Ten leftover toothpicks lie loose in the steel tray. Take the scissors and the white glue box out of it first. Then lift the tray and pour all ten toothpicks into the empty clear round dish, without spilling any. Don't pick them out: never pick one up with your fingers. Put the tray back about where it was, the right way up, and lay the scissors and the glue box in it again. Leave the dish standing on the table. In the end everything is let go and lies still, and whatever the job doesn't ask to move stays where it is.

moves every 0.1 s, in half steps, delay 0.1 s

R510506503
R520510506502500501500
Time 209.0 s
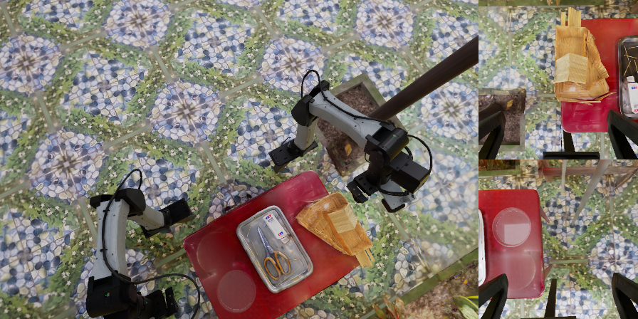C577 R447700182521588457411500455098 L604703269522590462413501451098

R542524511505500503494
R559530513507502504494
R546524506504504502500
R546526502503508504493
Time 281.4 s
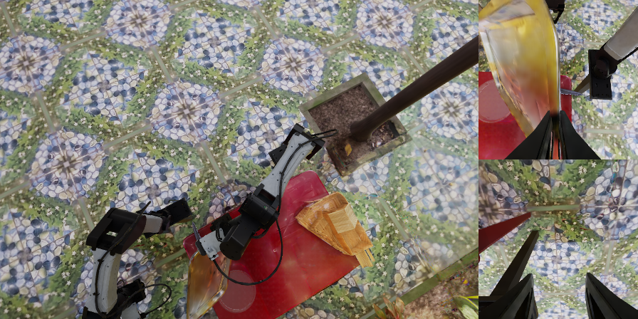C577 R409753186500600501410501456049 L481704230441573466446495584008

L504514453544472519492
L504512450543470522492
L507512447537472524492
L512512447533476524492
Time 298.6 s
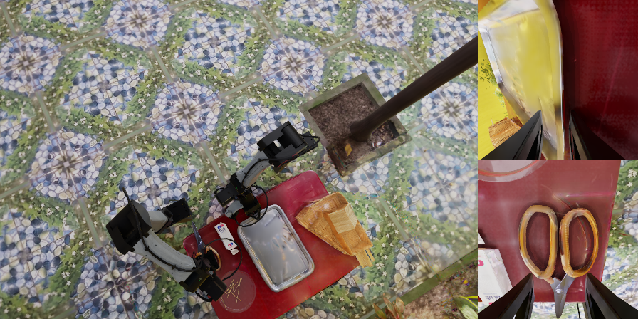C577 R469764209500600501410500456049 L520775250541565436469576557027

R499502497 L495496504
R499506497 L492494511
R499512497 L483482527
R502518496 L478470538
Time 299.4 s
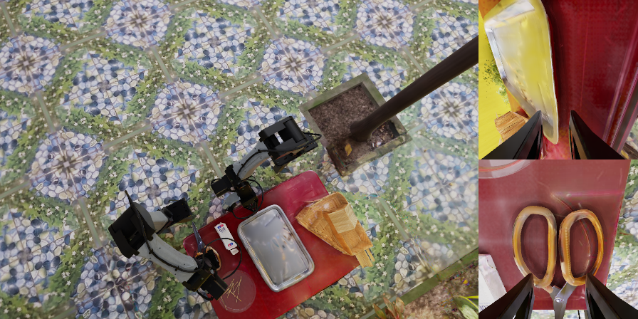C577 R469768209499600502410500456049 L517771257541565435471576558027

R504518493 L551432524
R503520495 L560430527
R503518495 L573430529
R503516495 L577436529
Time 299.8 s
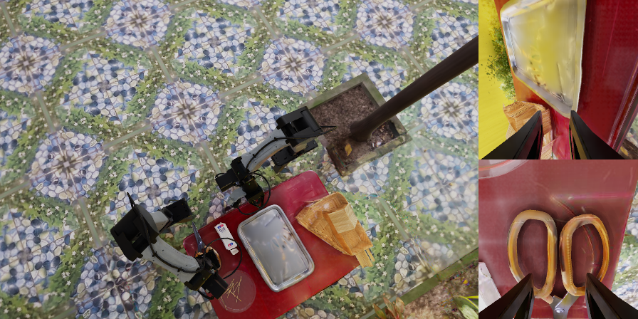C577 R469772209499600502410500456049 L523758261539565435468576556027

R503516495 L583442527
R503514495 L580450524503500495500
R503510495 L570458521504502493500
R503506495 L561466516504502493500
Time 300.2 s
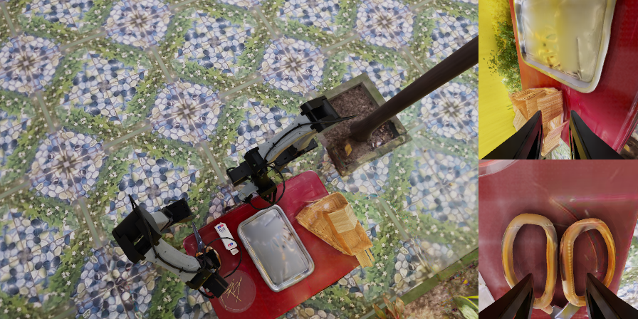C577 R469775209499600502410500456049 L533749265539565434466576555027

R502504496 L550474513505502494500
L542478511505502494500
L533484510505502496500
R498502499 L528488510505502496500
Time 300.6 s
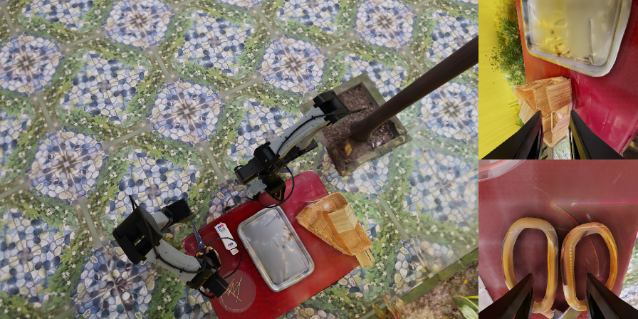C577 R470775208499600502410500456049 L539745266540565435467576555027

R498502499 L527490509
R498504499 L526490507
L526490507
L525490508
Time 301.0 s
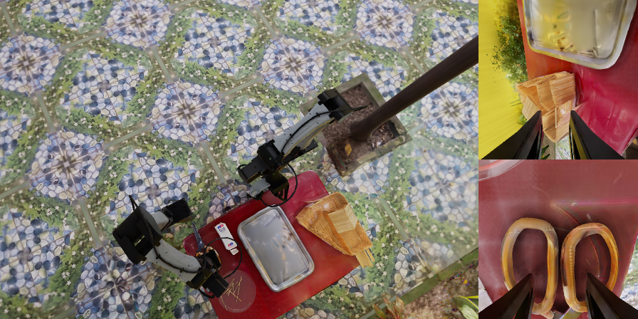C577 R470776208499600502410500456049 L543743267540564435468576556027

L520494508
L515496506
L512500504
L510502503
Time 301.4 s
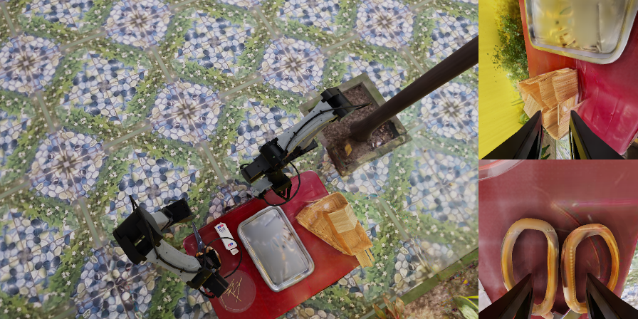C577 R470776208499600502411500455049 L544741268541564435468577556027

L507500504
L507500504
L507500504
L508500502
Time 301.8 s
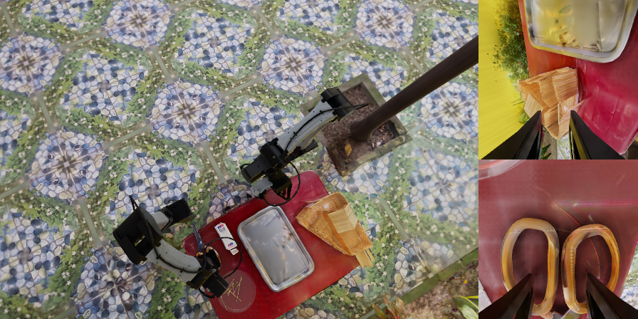C577 R470776208499600502411500455049 L545742268541564435469576556027

L508500502
L505500503
L505500503
L505500503
L505500503
L505500503
L505500503
L505500503
L504500502
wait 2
